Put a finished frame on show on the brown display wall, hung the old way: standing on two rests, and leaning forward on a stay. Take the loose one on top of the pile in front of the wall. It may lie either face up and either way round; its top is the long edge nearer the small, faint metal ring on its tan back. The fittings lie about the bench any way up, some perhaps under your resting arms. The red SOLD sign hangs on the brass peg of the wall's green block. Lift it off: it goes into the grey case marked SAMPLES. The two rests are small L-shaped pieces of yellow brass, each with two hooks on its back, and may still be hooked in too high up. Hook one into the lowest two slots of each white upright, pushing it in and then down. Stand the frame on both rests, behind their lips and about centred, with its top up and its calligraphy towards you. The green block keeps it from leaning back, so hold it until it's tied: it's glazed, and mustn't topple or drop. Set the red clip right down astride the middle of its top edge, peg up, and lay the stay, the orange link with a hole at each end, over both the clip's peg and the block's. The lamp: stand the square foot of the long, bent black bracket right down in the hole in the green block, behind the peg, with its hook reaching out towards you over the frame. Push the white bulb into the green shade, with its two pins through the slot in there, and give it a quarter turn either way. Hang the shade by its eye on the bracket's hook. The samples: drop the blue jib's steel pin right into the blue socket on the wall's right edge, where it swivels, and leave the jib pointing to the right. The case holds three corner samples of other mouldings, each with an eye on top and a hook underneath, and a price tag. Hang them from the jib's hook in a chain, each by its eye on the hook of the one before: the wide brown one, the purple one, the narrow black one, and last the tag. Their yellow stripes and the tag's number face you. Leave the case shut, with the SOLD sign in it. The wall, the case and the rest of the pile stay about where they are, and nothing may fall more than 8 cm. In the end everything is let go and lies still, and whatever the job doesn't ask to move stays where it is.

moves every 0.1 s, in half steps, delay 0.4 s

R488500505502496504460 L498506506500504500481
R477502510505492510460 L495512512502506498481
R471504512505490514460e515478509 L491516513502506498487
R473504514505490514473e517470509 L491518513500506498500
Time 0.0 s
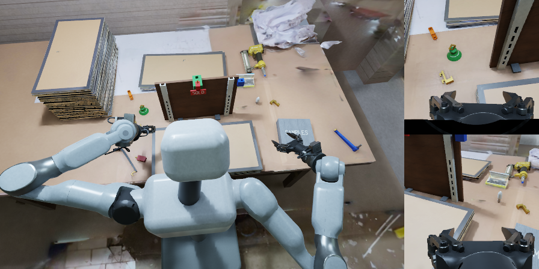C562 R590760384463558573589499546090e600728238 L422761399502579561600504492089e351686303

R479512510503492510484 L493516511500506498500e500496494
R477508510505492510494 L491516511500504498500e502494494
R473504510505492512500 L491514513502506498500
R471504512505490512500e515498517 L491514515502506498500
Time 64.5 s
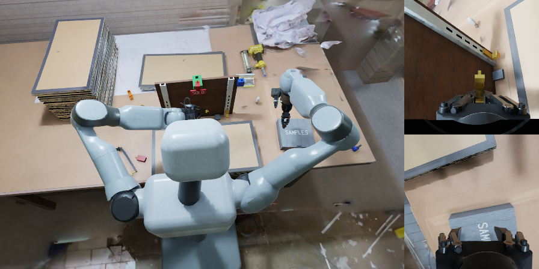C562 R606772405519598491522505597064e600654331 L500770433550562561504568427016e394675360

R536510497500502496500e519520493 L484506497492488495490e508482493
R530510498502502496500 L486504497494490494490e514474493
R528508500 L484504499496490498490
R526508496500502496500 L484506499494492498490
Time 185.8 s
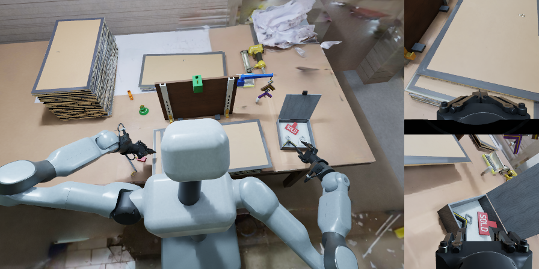C562 R625787386485552584545428553042e602720239 L437785375560577523532504405000e354674296

R486504473509500491500
R486504473509500491500
R486502475509500491500
R484502475509500491500
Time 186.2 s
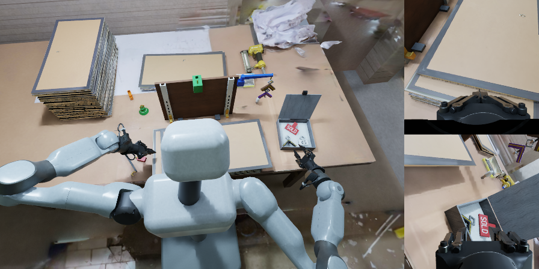C562 R622788381489546588539421547042e595723233 L437785375560577523532503405000e354674296

R489500481508500493500
R489502481508500495500
R486502479510498493500
R484504475510498493500e473498486
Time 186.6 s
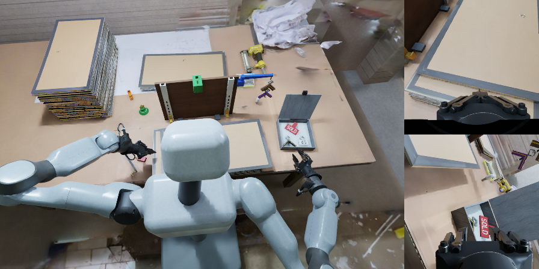C562 R619789376491541591532415542042e587727228 L437785375560577523532503405000e354674296

R486504475509498491500e479488486
R482508473507496491500
R484506475508498493500
R488506477508498493500e489482491
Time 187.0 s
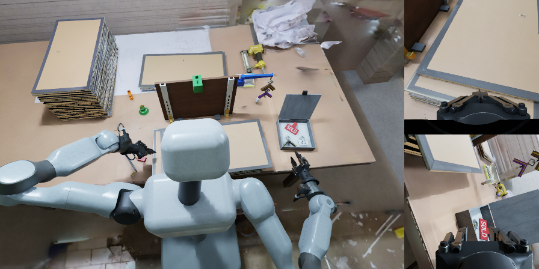C562 R616789372492536593527411537042e580730225 L437785375560577523532503405000e354674296

R486504477508498493500e499470492
R480512473506494494500
R480508473508494493500
R486506475508498493500e498480496
